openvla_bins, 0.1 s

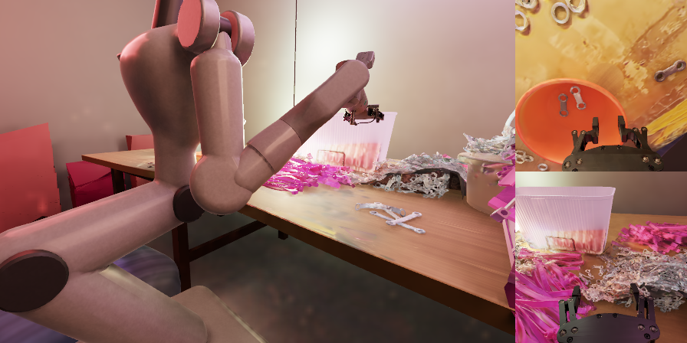R 321 -160 778, 49 10 87, 86 9 -50, 70. L -207 -117 1264, -3 98 21, -5 21 -98, 28. Camera 244, 0 -98 -20

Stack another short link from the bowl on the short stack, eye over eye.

128 128 128 128 128 128 255 123 135 144 127 115 123 99
